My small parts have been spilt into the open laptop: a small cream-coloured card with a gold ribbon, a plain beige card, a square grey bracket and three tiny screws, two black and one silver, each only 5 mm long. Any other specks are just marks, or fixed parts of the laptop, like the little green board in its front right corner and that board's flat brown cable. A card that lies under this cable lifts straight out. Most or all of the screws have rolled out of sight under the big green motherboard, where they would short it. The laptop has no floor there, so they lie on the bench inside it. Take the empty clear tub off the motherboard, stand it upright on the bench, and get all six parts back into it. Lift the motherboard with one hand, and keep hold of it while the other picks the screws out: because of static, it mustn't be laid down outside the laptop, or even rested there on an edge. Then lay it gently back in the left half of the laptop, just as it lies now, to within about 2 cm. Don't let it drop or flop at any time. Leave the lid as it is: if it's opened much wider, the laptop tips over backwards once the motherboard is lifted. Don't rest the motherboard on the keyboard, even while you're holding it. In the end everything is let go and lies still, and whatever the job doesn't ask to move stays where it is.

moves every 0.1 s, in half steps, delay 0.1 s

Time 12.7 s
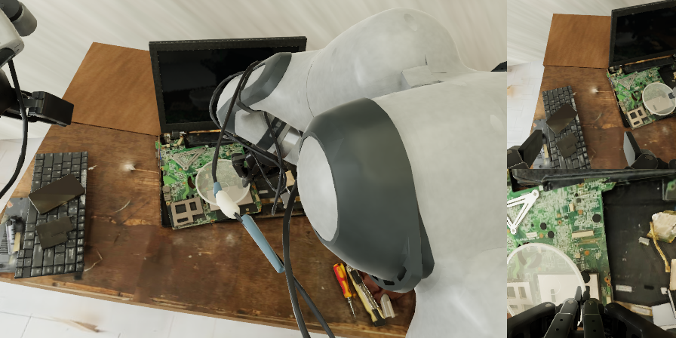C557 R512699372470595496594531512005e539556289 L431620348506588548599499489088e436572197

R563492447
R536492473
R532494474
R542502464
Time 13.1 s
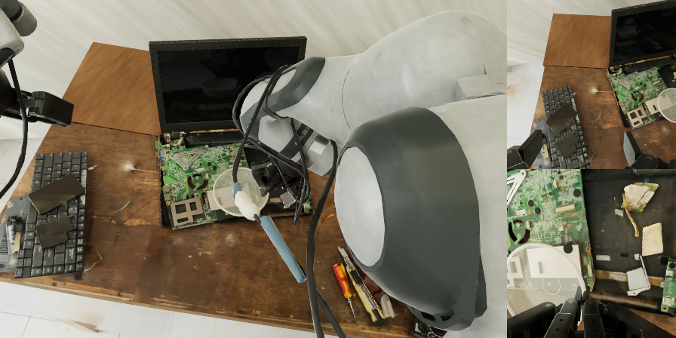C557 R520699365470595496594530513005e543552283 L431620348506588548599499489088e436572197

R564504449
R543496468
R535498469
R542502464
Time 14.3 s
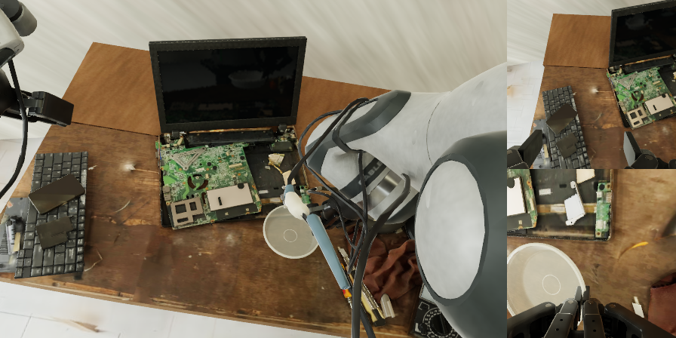C557 R546701345470595496594530513005e550548274 L431620348506588548599499489088e436572197

R519530484
R515518491
R504514499
R500516502
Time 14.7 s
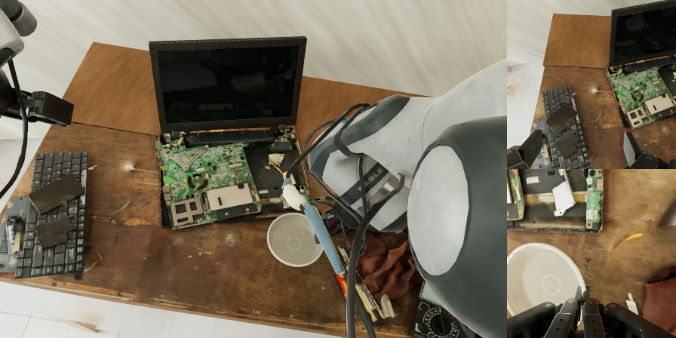C557 R548705343470595496594530513005e550549277 L431620348506588548599499489088e436572197

R500520502
R500518502
R500514502
R500516500
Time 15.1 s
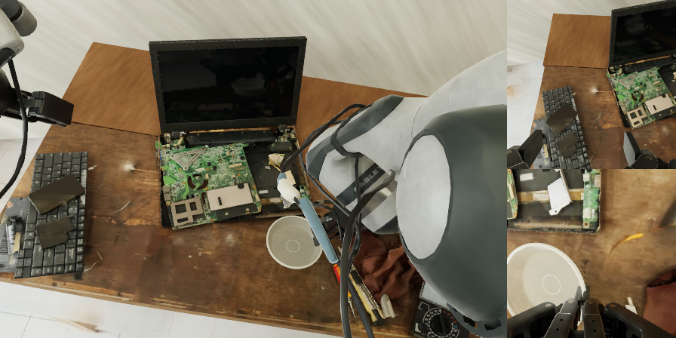C557 R548708343470595496594530513005e550550280 L431620348506588548599499489088e436572197

R500514502
R500508502
hold
hold
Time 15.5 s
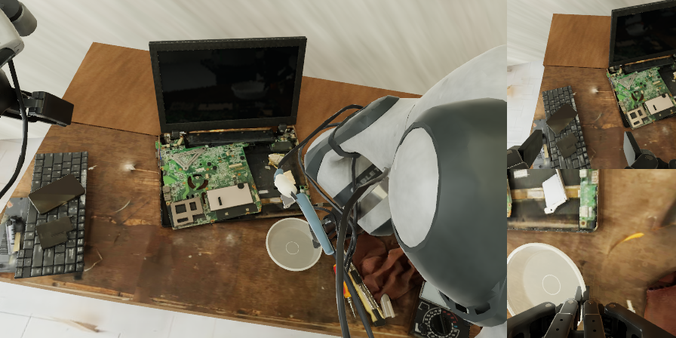C557 R548710343470595496595530513005e549551282 L431620348506588548599499489088e436572197

hold
hold
R500500500500500500538
R500500500500500500538
R500500500500500500536
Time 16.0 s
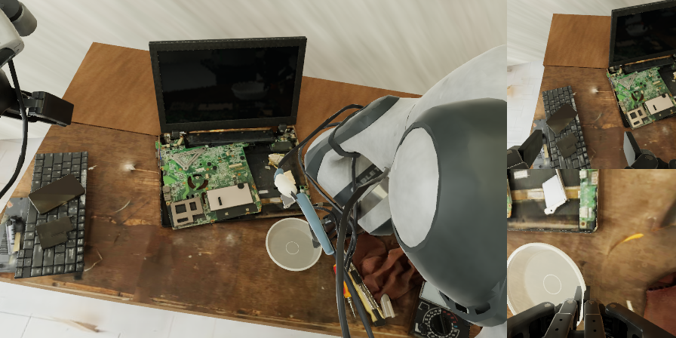C557 R548710343470595496595530513016e549551281 L431620348506588548599499489088e436572197

R500500500500500500527
R505478505500498498518
R508458509500498498508
R494452532502492491500
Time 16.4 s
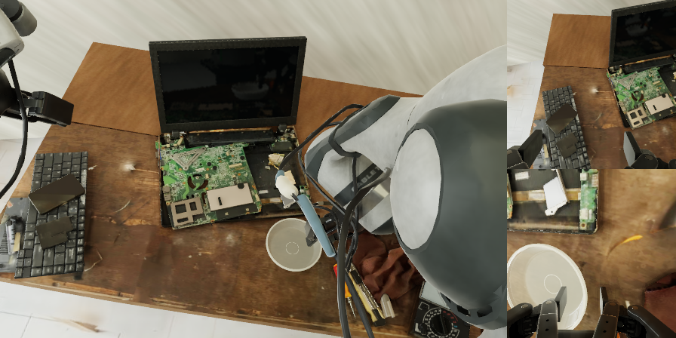C557 R549706345471596496595529514043e549550280 L431620348506588548599499489088e436572197

R476466547503486485500
R469486553503486481500
R469496553503486483500
R474502556503484483500
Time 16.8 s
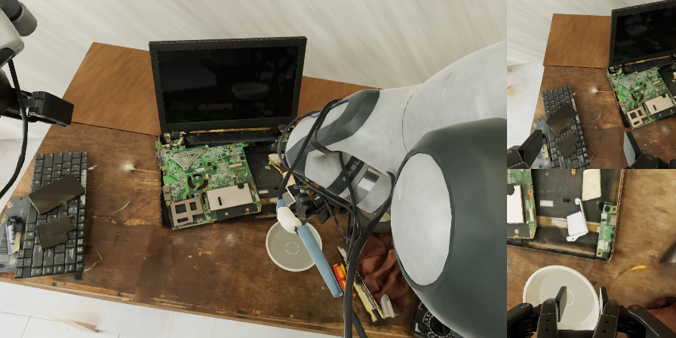C557 R543701356483598497595518526043e546550279 L431620348506588548599499489088e436572197

R462504560505484481500
R462510558505484481500
R474512546503488485500
R485512537502490487500
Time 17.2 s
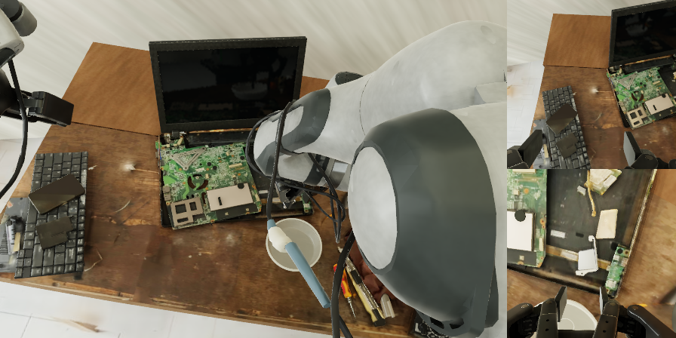C557 R536702365493600498593507536043e542552284 L431620348506588548599499489088e436572197

R486510533502492489500
R484508525502494491500
R493512516501496494500
R500516508
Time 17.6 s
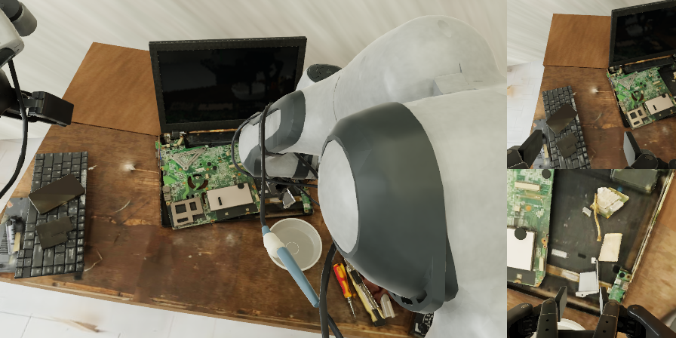C557 R533704371498600499591502541043e539555288 L431620348506588548599499489088e436572197

R499516506
R498514509502498498500
R495514507
R497516507
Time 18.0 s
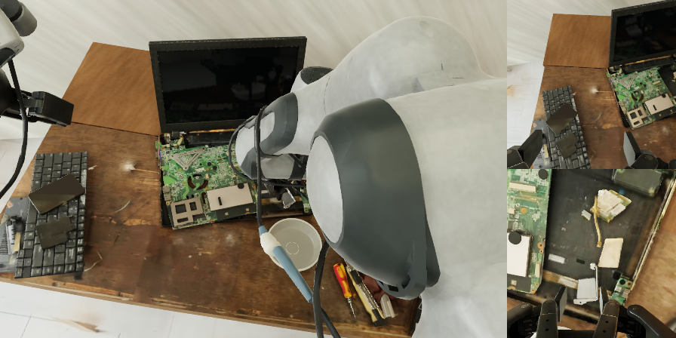C557 R532707371499600499591501542043e538557290 L431620348506588548599499489088e436572197

R499512506
R499506504
hold
hold
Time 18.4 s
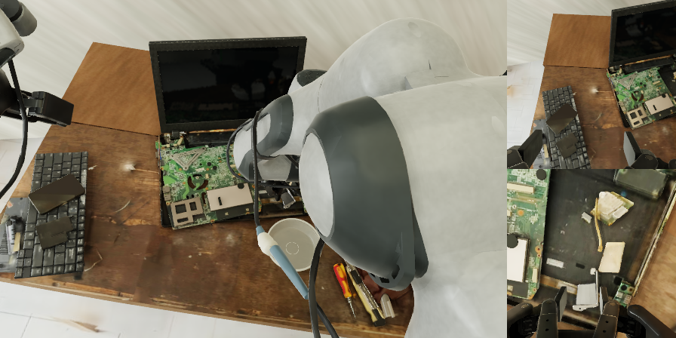C557 R532708372500600499591501542043e537558292 L431620348506588548599499489088e436572197

hold
R504504497500502498494
R507508497500504498494
R507510497502504500500
R508510499502504500500
R505512495
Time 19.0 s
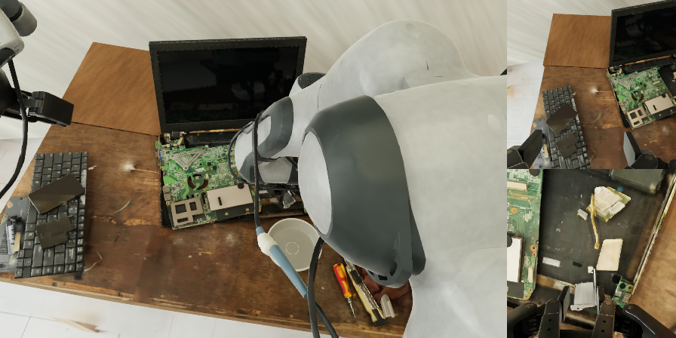C557 R533710371500600500592500539036e537558293 L431620348506588548599499489088e436572197

R502510498
R500508500
R500508502
R500508502
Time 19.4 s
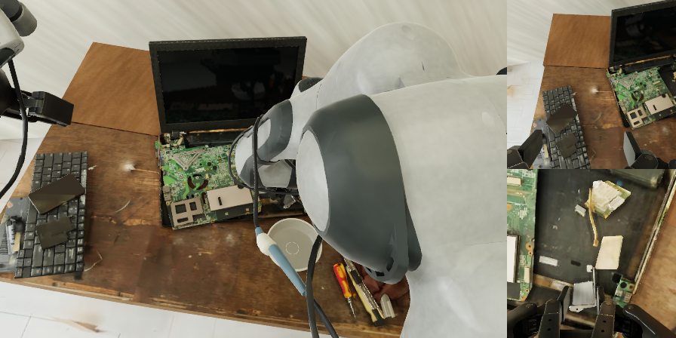C557 R534712371500600500592500539036e537559293 L431620348506588548599499489088e436572197

R500508502
R498506502
R500506502
R500510502
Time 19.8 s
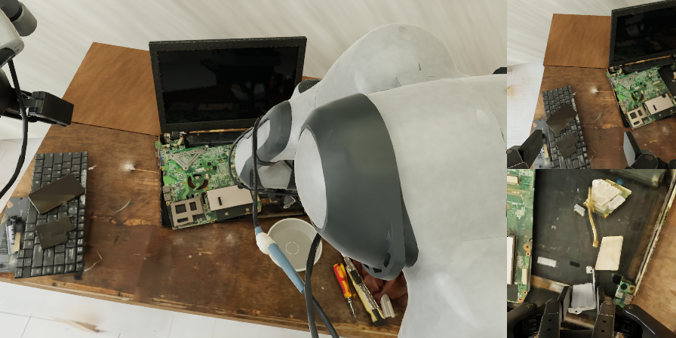C557 R534712371500600500592500539036e537559294 L431620348506588548599499489088e436572197

R500500500
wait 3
R500500500500500500464
R500500500500500500464
R500500500500500500466
R500502498500500500472
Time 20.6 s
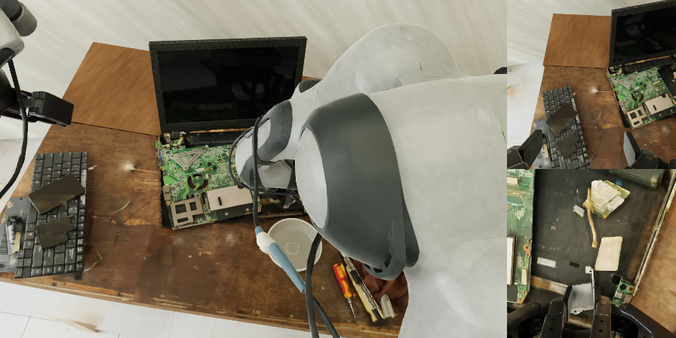C557 R534712371500600500592500539028e537559293 L431620348506588548599499489088e436572197

R500502498500500500472
R500502498500500500472
R499478496
R499454494500502500490
R502438469500518500490
R506442444498532498490
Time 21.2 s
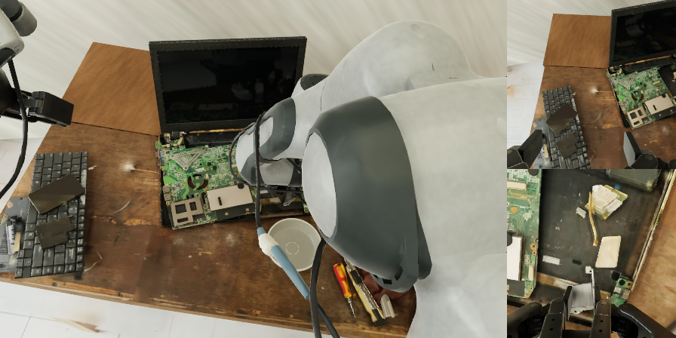C557 R533705370499600500594501533028e539555288 L431620348506588548599499489088e436572197

R507470428500536498490
R504484432500538498490
R506496436500538500490
R506496436500538498490
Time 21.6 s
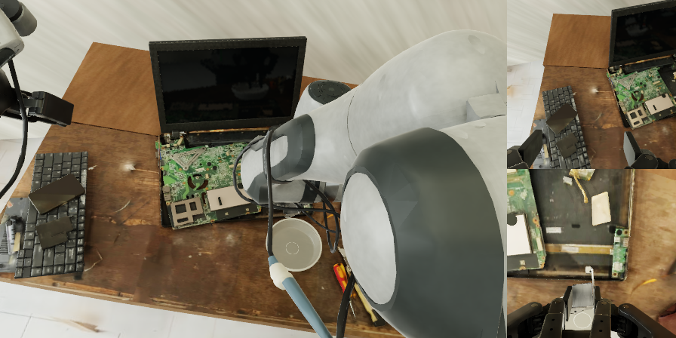C557 R535701354500600499600500502028e542549276 L431620348506588548599499489088e436572197

R504498434502538500490
R504500432502536498490
R503514442502532500490
R504520457500524500490
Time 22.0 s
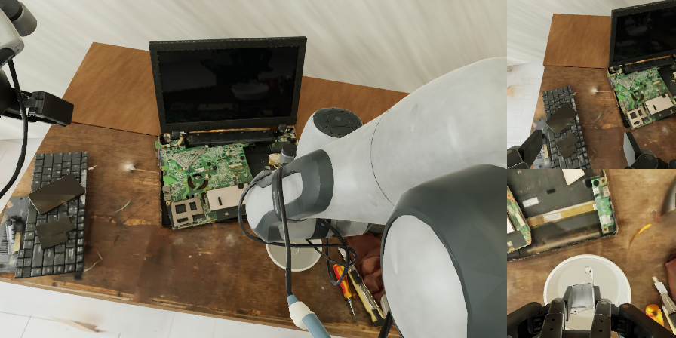C557 R535702342500600499598500479028e545547271 L431620348506588548599499489088e436572197

R501524471500518500490
R500518480500514500490
R498518490500508500490
R499520496
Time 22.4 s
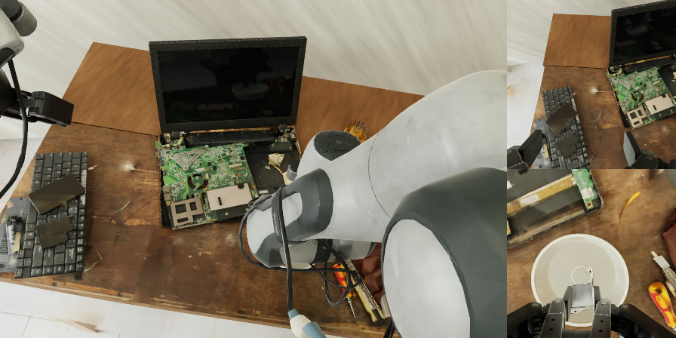C557 R536706337500600499595500470028e544547272 L431620348506588548599499489088e436572197

R498520502
R498516502
R500514500
R502514500
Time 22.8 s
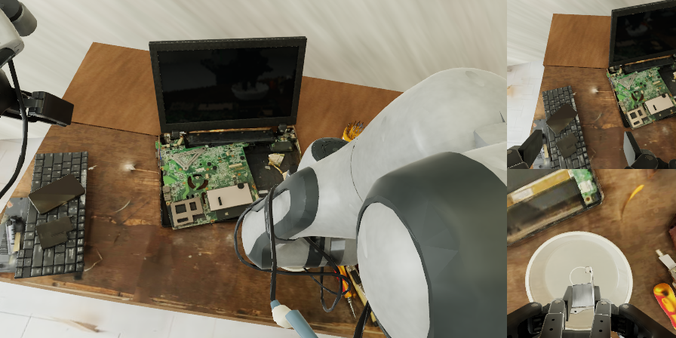C557 R536710337500600499595500470028e542548275 L431620348506588548599499489088e436572197

R500516500
R498510502
R498504502
hold
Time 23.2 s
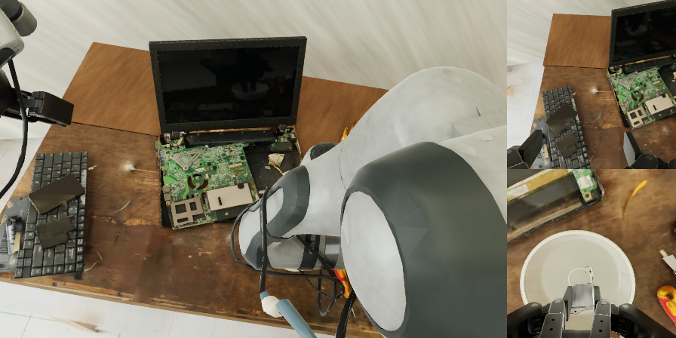C557 R535711337500600499595500470028e541549277 L431620348506588548599499489088e436572197

hold
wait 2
R500500502500502500517
R500498502500500500517
R500498500500500500517
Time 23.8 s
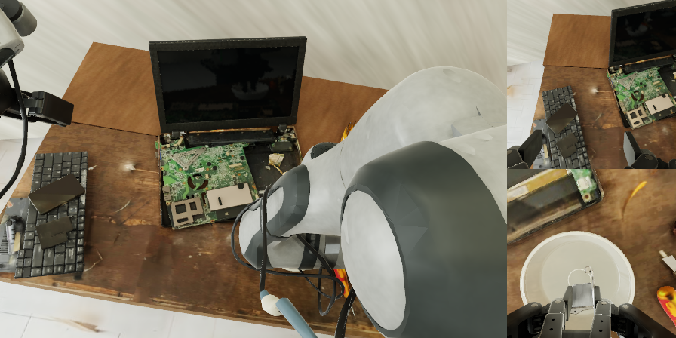C557 R536711338500600499595500469039e541549277 L431620348506588548599499489088e436572197

R500500500500500500509
R500478500
R500458502
R495440529
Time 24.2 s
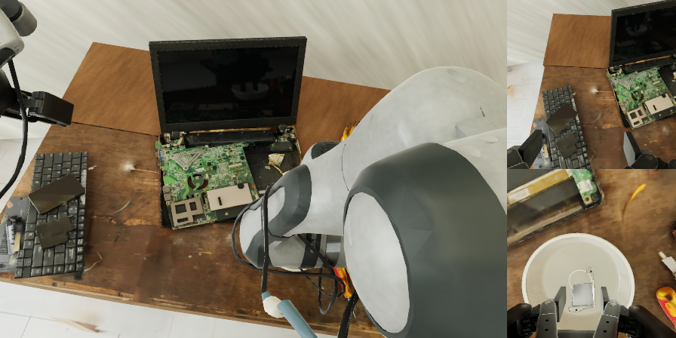C557 R535706339499600500595501469044e542548274 L431620348506588548599499489088e436572197

R494442556500502498500
R492470577500504498500
R491494573
R492508565498502500500
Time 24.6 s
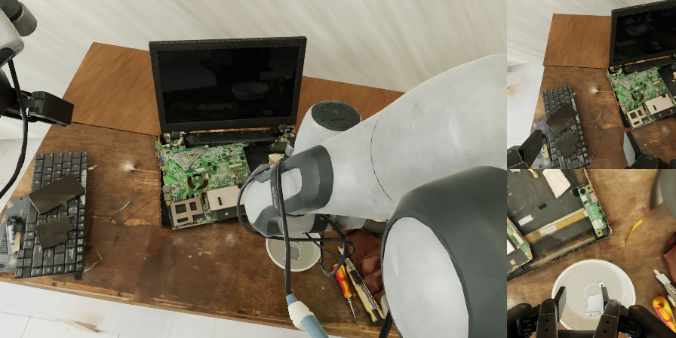C557 R534700351500600500595500468044e543548273 L431620348506588548599499489088e436572197

R491504569498502500500
R493498571498504500500
R493502569
R490504567
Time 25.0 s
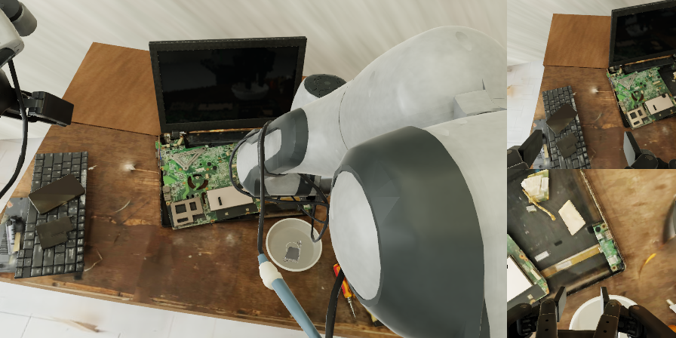C557 R532701367500600500594500466044e539553283 L431620348506588548599499489088e436572197

R491502571500502500500
R493500569
R493502569498504500500
R491504571
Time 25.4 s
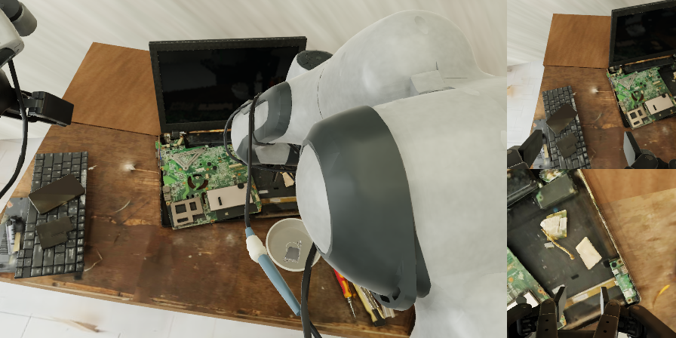C557 R530701379500600500593500464044e536557291 L431620348506588548599499489088e436572197

R491502571
R493506562500502498500
R493510550
R496510542
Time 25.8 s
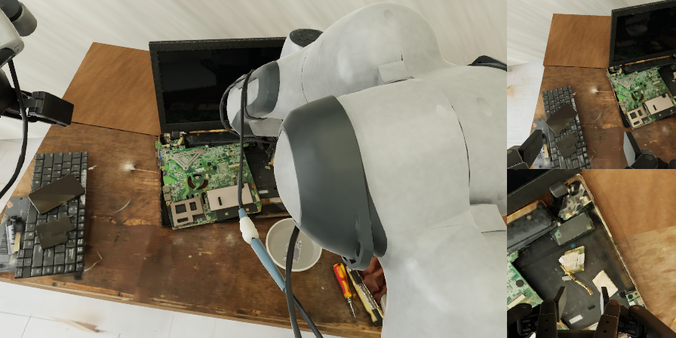C557 R529703393500600500593500463044e533564299 L431620348506588548599499489088e436572197

R496508535
R497504529498502500500
R499502514
R500508508
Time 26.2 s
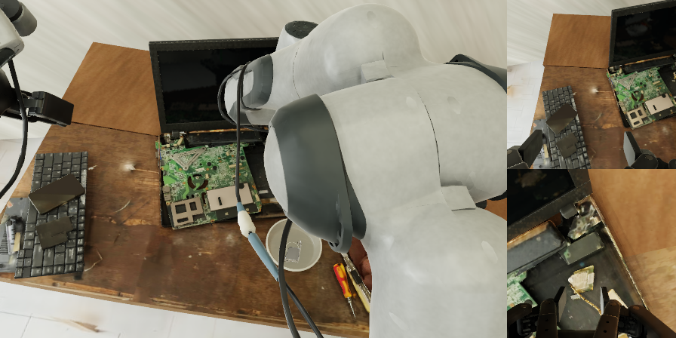C557 R528704398500600499593500462044e533567302 L431620348506588548599499489088e436572197

R501510504
R500514508
R500514508
R500512508
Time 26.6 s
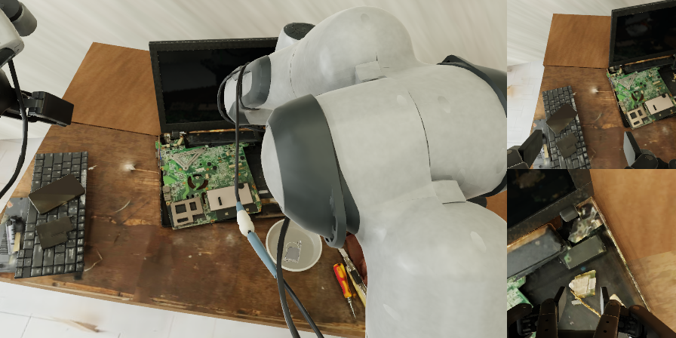C557 R528707399500600499593499462044e532569304 L431620348506588548599499489088e436572197

R500512508
R501506506
R501502504
hold
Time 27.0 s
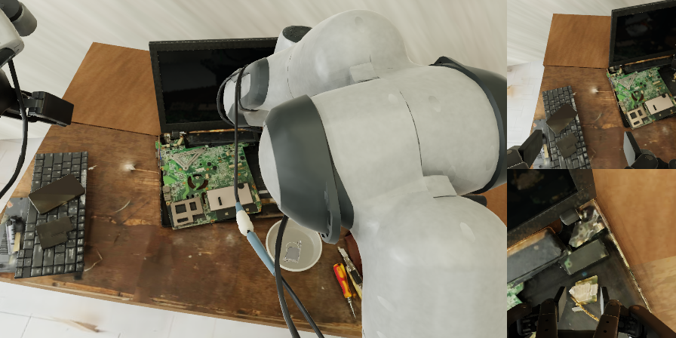C557 R528708399500600499593499462044e532570305 L431620348506588548599499489088e436572197

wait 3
R502504498502504500500
R503510493502506500500
R503512493
R499512496500504500500
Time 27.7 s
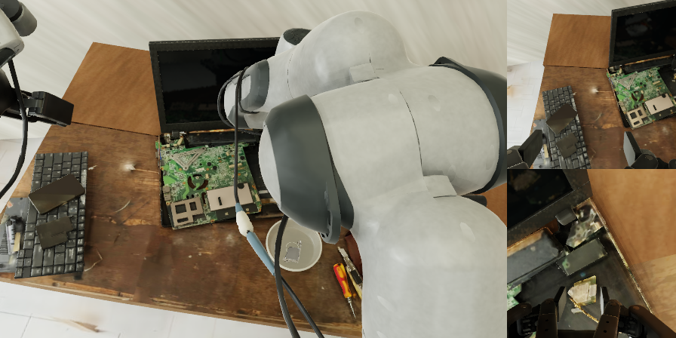C557 R528710398500600500592500460044e532571305 L431620348506588548599499489088e436572197

R498512500
R500514500
R500512502
R500508502
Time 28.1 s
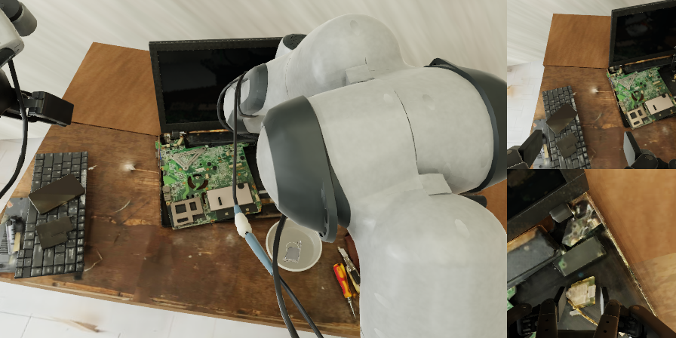C557 R528712398500600499591500459044e532571306 L431620348506588548599499489088e436572197

R500508502
R500508500
R498508500
R498510500
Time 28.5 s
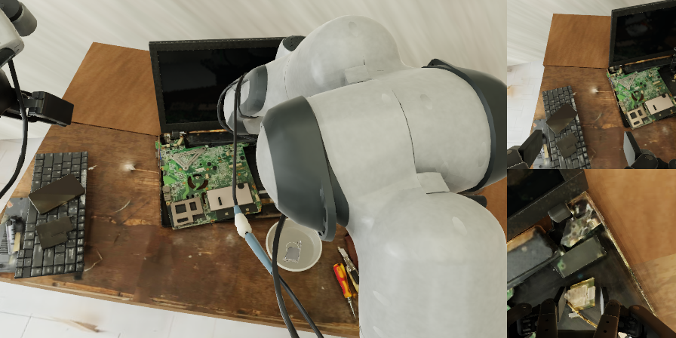C557 R528713398500600499591500459044e532572306 L431620348506588548599499489088e436572197

R500500500
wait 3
R500500500500500500460
R500498500500500500460
R502500500500500500460
R502502498500500500469
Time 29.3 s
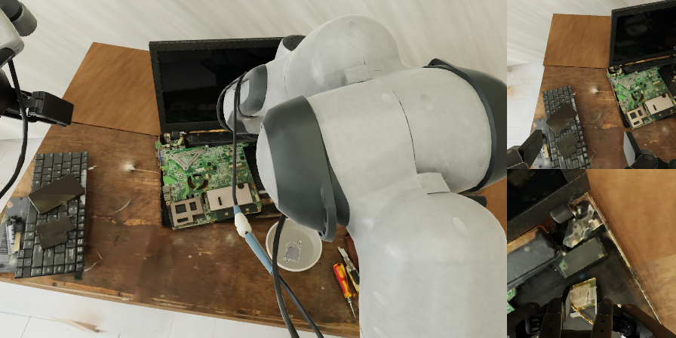C557 R528712399500600500591500459027e532572306 L431620348506588548599499489088e436572197

R502502498500500500474
R502502498500500500474
R502502498498500500474
hold
hold
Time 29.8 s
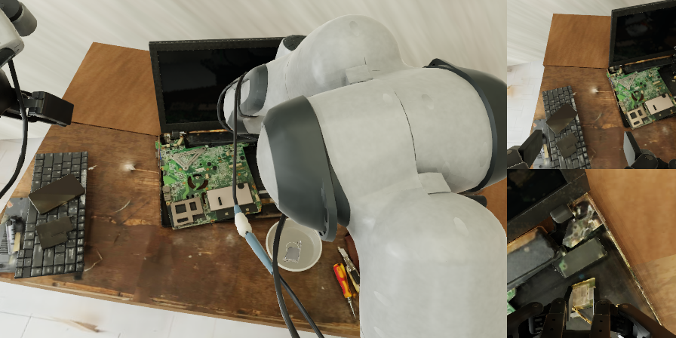C557 R528712398500600499591500459027e532572306 L431620348506588548599499489088e436572197

hold
hold
R501478496
R501454494
R504442469502506498490
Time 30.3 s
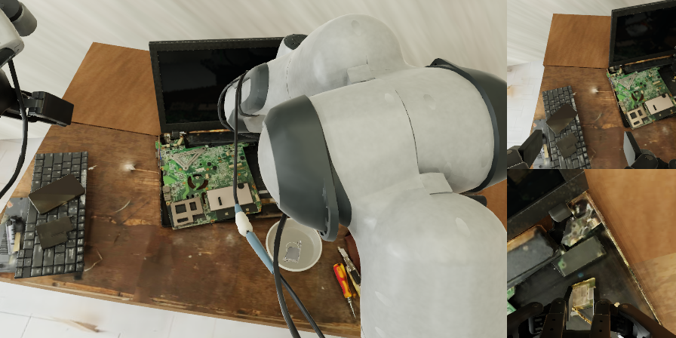C557 R528709398499600499591500459027e532569304 L431620348506588548599499489088e436572197

R508450444502512498490
R507468431502512498490
R508480435502512500490
R512488433500512500490
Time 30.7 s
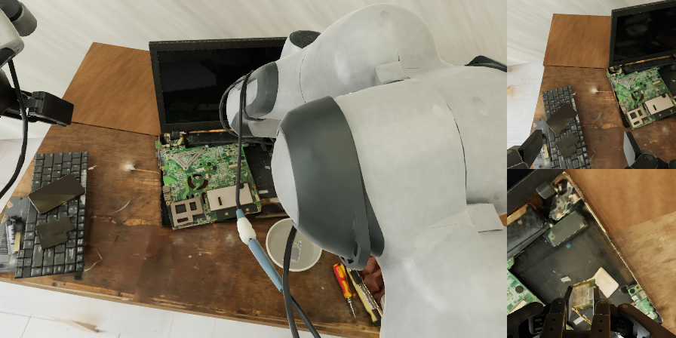C557 R529701386499600499587500451027e534561295 L431620348506588548599499489088e436572197

R511496427502512498490
R506496454502508498490
R504494455502508500490
R510496445500512500490
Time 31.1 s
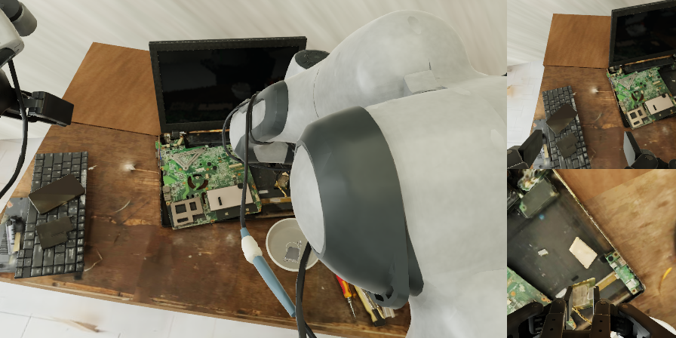C557 R531701373500600499583499444026e537554286 L431620348506588548599499489088e436572197

R512496422502514500490
R503492449502508500490
R504494455502508500490
R508498448500512498490
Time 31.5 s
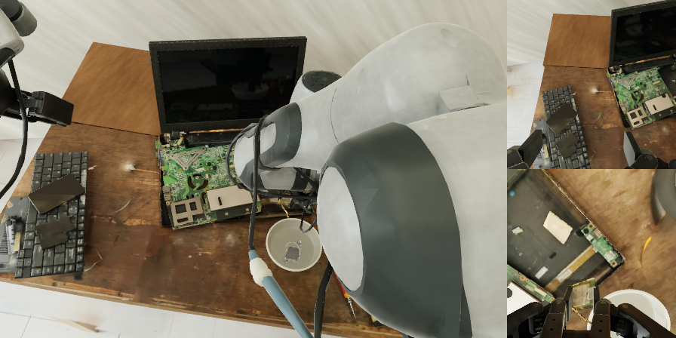C557 R533701361500600498578499438026e540550279 L431620348506588548599499489088e436572197

R510496423502514498490
R505492448504508499490
R506502458502508500490
R507514460500510500490
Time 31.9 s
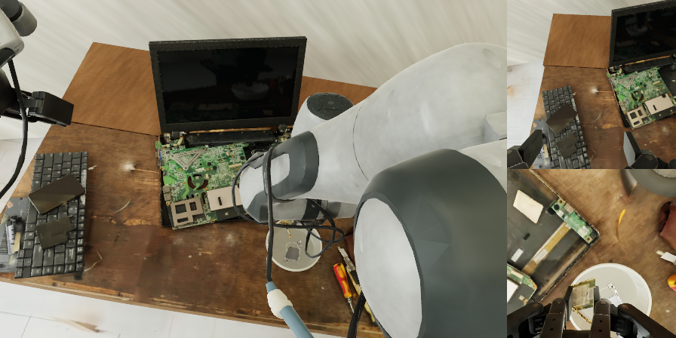C557 R534702350500600499573499432026e542548274 L431620348506588548599499489088e436572197

R505516452500508500490
R503508461502506502490
R501502475502506500490
R502510487
